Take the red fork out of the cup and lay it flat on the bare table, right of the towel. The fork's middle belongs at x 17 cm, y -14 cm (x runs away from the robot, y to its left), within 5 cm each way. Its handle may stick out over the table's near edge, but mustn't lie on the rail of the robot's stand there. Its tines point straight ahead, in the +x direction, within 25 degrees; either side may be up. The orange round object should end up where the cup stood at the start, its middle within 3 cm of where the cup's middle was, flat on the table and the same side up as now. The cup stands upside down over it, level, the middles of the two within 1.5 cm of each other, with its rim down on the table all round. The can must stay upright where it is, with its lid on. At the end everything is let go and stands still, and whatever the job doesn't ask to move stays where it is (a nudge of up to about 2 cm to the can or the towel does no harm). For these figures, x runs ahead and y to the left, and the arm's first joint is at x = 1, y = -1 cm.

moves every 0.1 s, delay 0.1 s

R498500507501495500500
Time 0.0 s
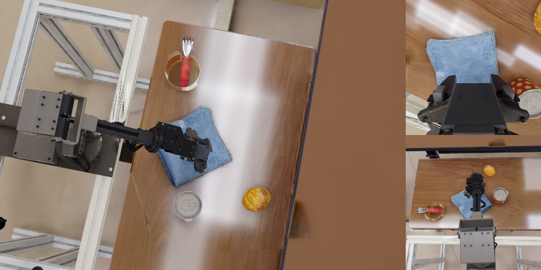C581 R491778283508599508472494596051

R497498514501490500500
R495498518500485500500
R496498522500481499500
R495498524501480499495
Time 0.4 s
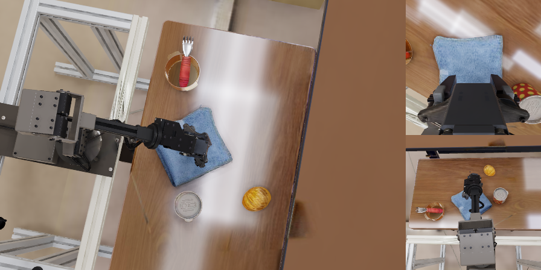C581 R491778289508599510454495589050

R495498524501480500495
R495498523501480500494
R496497524501480499500
R495497524501481498500
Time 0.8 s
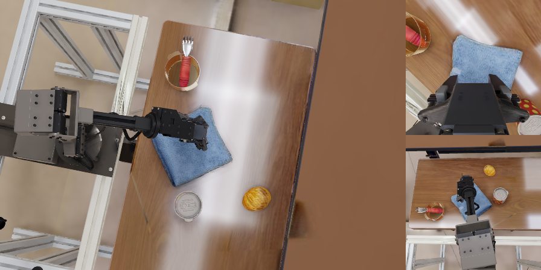C581 R490778296506599513435494576044

R495497524501480498500
R497496524501480497500
R499495524501480497500
R499495524501480497494
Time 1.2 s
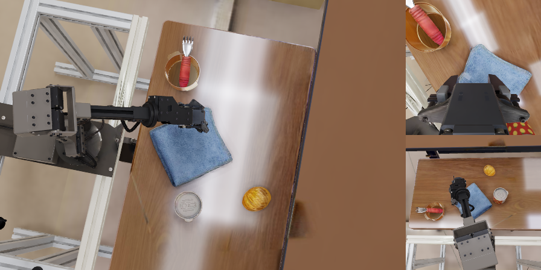C581 R489777304505599516418495557044

R497497524501480498494
R498498525502480497495
R498500525502481497500
R498501526501483497500
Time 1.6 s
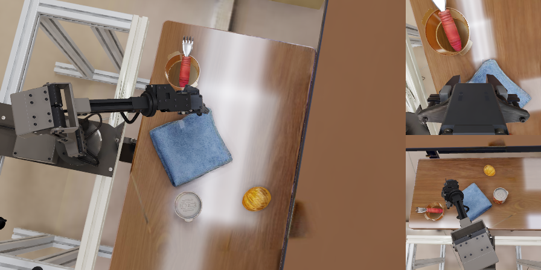C581 R488776313504598519405497531037

R498501525501486497500
R498501522501487497500
R499501515501492498500
R500502512500496499500
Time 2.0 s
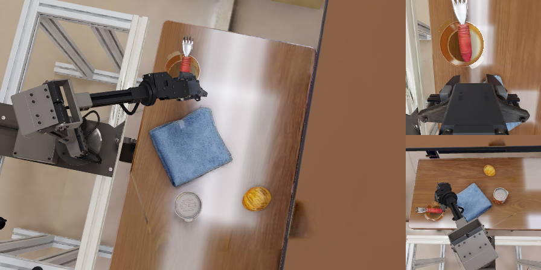C581 R487777318503598521402499520037

R500503512500497499500
R500503512500496499500
R500503511
R500503511
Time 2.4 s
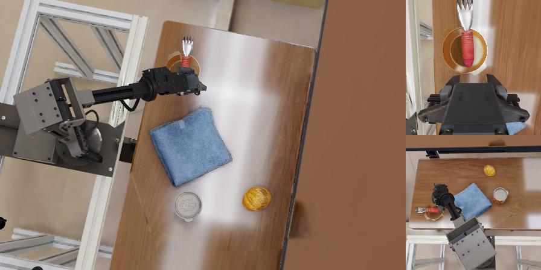C581 R487778321503598521401500516037

R500503511
R500502510500498500500
R500501507
R501500505
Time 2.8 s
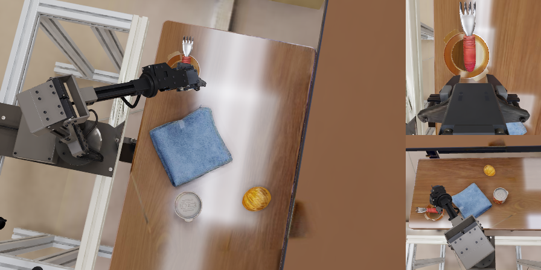C581 R487779323503598521401500515037

R501500504
R501500504
R501499504
R501499503
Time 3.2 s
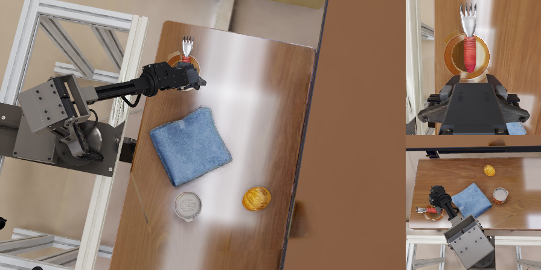C581 R487779324503598521401500514037

hold
hold
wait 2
R498507512
R497513521
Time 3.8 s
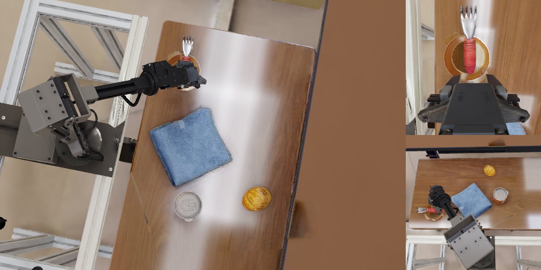C581 R487781327504598521401501516037

R495512518
R495514510
R497516505
R495518502
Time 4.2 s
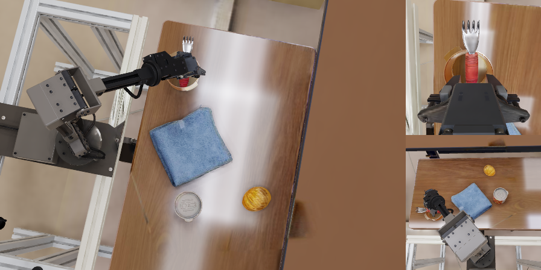C581 R487785331505597522401502515037

R495516501499500502500
R494514500498500503500
R496508499
R497507499
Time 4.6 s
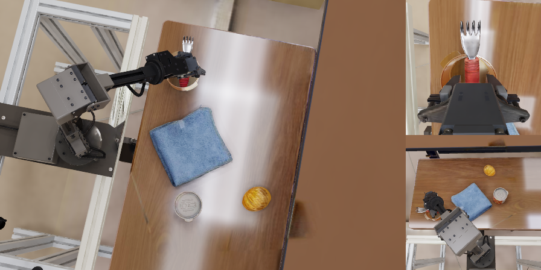C581 R487789332504598521401500515037

R498508499
R497509500
R497509500
R497509500
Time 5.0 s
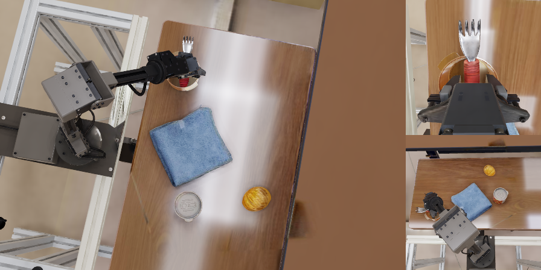C581 R487792333504598521401501516037

R497506499500499501494
R497503498500499501494
R497502498499499501487
R497502498499499500487
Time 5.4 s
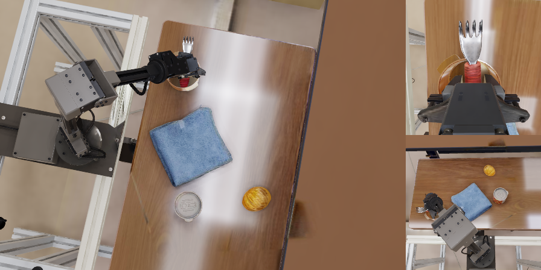C581 R487793333504598521401500516026

R497502497499499500487
R497502498499499500487
R497502498499499501494
R497501498500500501494
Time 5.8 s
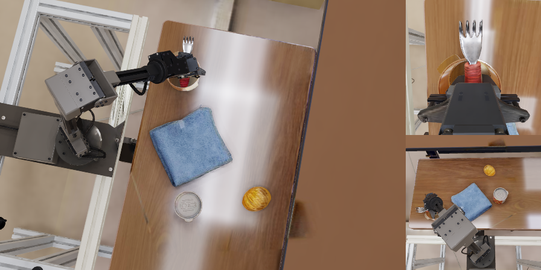C581 R487793333504598522401501516024

R498501498500500501494
R498501498499500500504
R499501499
hold
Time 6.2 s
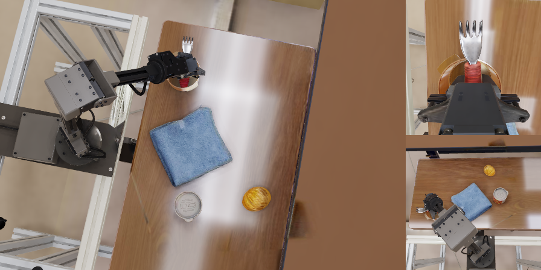C581 R487793333504598522401501516024

R501484505500499500500
R504467511500498499500
R507451513501500497500
R509439514503502495500
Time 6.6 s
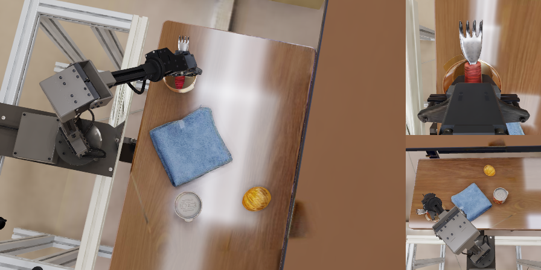C581 R485783334499598518401496516024

R502456495502508499500
R497475478501515501500
R498488480501512501500
R498493476500513502500
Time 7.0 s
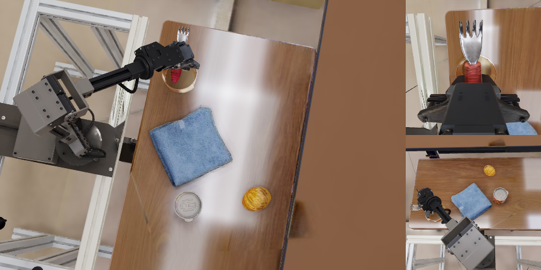C581 R482775330499598519404494526024

R495496469499517504500
R497496475500514503500
R497495474499514502500
R494495469498517504500
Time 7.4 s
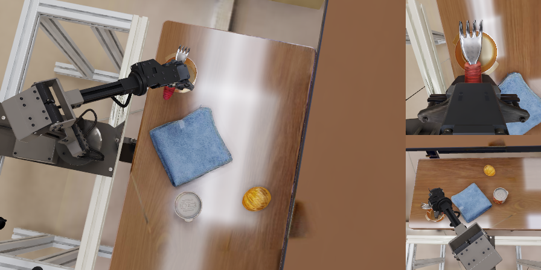C581 R478775321495598517410488542024

R497495475499513502500
R497495474499514501500
R494496468498517503500
R497496476498514501500
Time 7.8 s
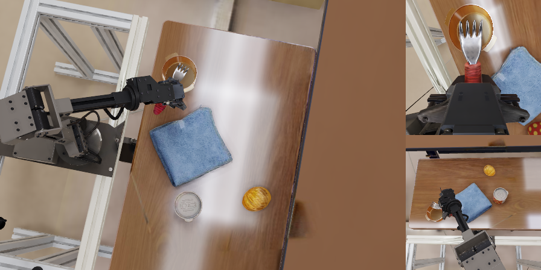C581 R473775309491598516422483560024

R497496474498514501500
R494497469497517503500
R497497475497514502500
R497498475497513501500
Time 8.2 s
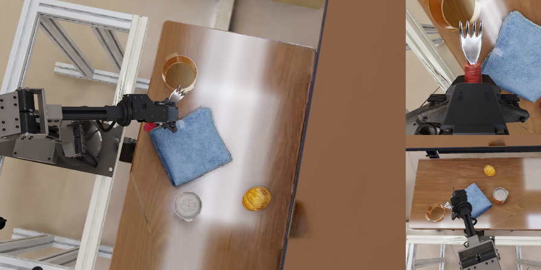C581 R470775301488598515432481571024

R493499468497516503500
R496498475497514501500
R496498474497515501500
R493499468496517503500
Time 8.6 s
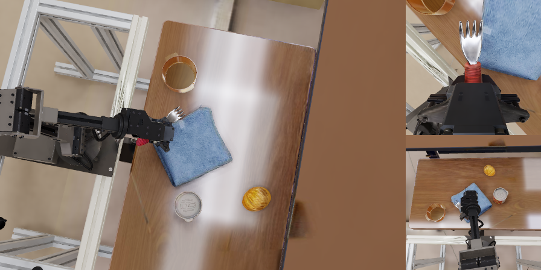C581 R465776290485598513448481583024

R495499475497513501500
R495501475497514502500
R491504468495517504500
R494502475496514503500
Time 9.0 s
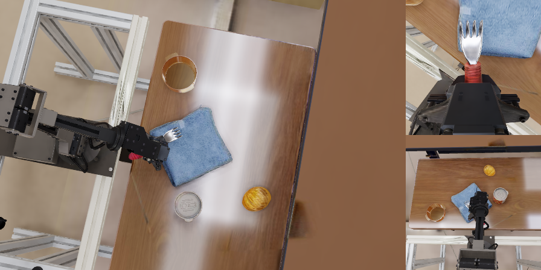C581 R462777282483598511462482591024

R497502473496514501500
R498502465494516500500
R499501471495514500500
R496502471495515501500
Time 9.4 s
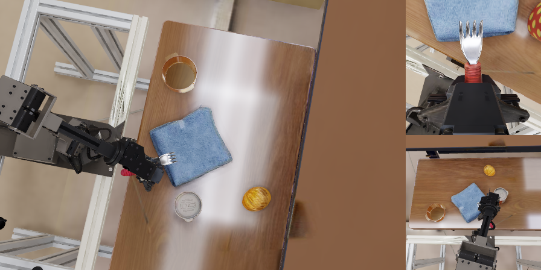C581 R457779272479597511480485597024

R493503465494517502500
R496502472495514501500
R496502471495514501500
R494503464493516502500
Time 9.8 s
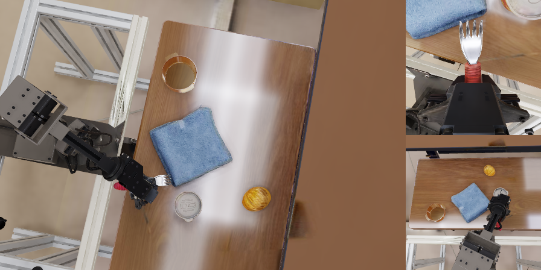C581 R454781264476597510495489599024

R495502470494513501500
R494505472494513501500
R494508468493515501500
R495507471495513501500
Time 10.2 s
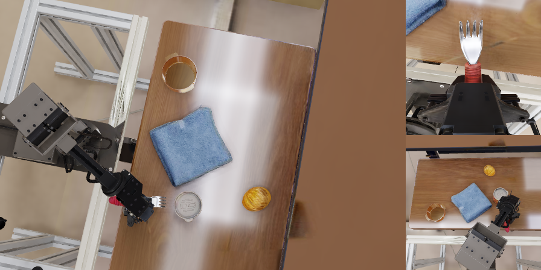C581 R450784253473596508514496599024

R496511482497508501500
R498515489497504500500
R499515493498503500500
R499512494499503500500
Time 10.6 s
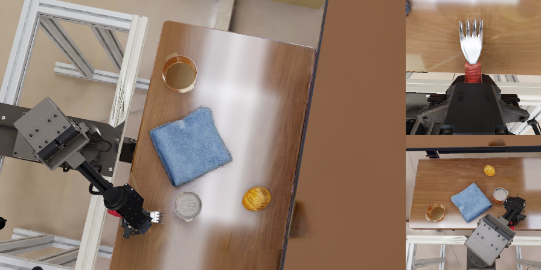C581 R450789250473596507519498598024

R498510495
R499508495
R500507495
R501506495
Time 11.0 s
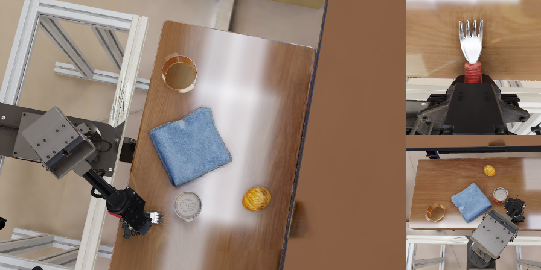C581 R449793250473596508519498598024

R501507496
R501507496
R500504496
R501500495498501500514
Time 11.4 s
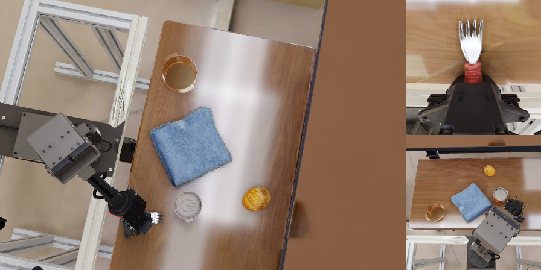C581 R449795250473596508520498598025

R501500495498501500510
R502500495498501499506
R502499495
R502500495
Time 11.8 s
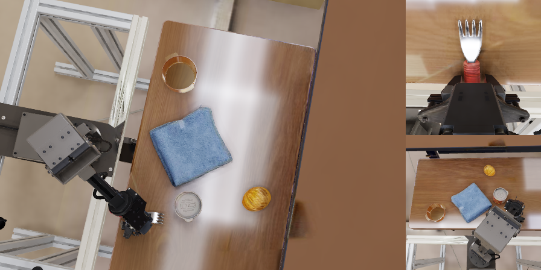C581 R449795250473596507520498598034

R502500496
R502500496
R501500498
hold
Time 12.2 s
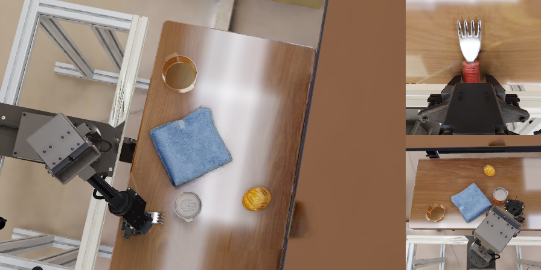C581 R449795250473596507521499598034

hold
R502484498
R503467497499502498500
R507463515498505497500
R511465533497507496500
R513478541497507496500
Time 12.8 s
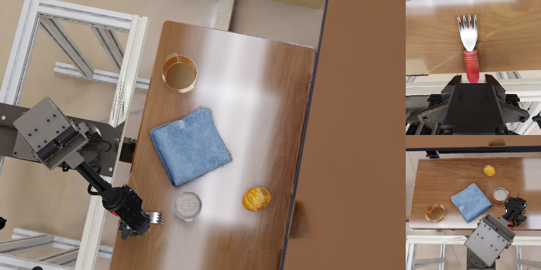C581 R450784254475597507530501596034

R514490542497505495500
R512495541498505496500
R511496540498505496500
R511496541498505496500
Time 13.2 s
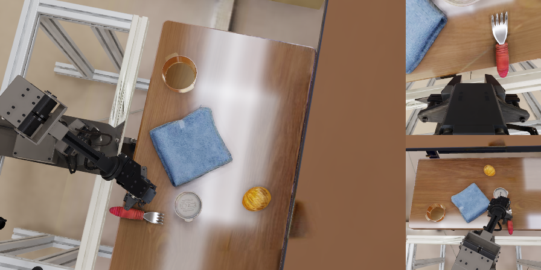C581 R455782268481598505543504590034

R511495541499505496500
R511495541499504495495
R510496542499504496495
R509496542499504496500
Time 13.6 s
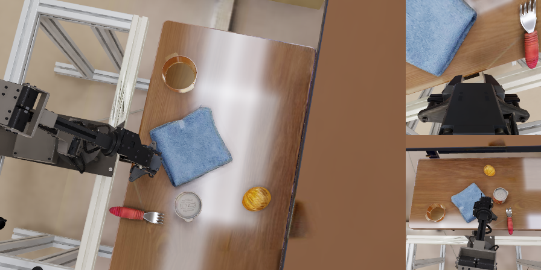C581 R461781284487599504557504582029

R509496542500504496500
R510496541500503496500
R510496541500504497500
R507496529
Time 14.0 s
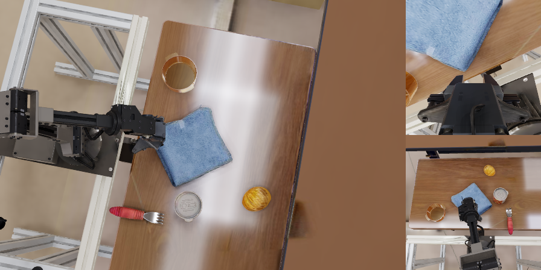C581 R465780298492600503565503576029

R506497529500500498500
R507496535499506497500
R508496540499504497500
R507498540500502497500
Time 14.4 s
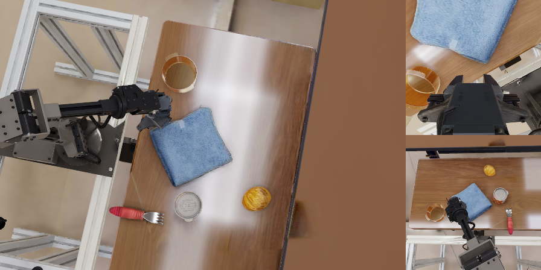C581 R469779310496600503574501567029

R506501535500501498500
R504501530499500499500
R503501525499499499500
R501499518500499499500
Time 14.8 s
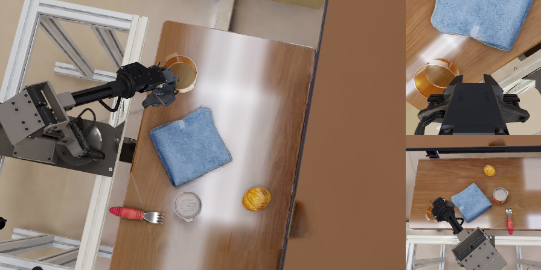C581 R472780319499600502577500564029

R500501514
R501502513
R500502512
R499502510
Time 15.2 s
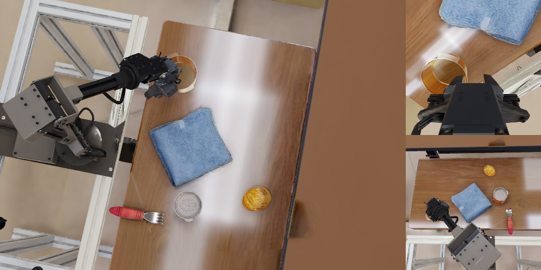C581 R473782323499600502577500563029

R500501510
R500501510
R500501510
R499500508
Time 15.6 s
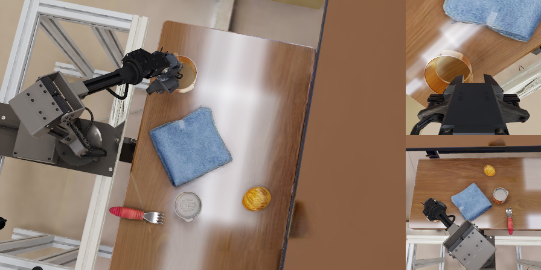C581 R474783326499600502577500564029

R499499505
R498498504
R498497503
R498497503
R498497503
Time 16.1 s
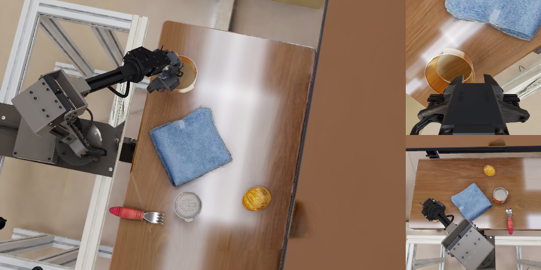C581 R474783326499600502577500564029

R499498502
R500498501
hold
hold
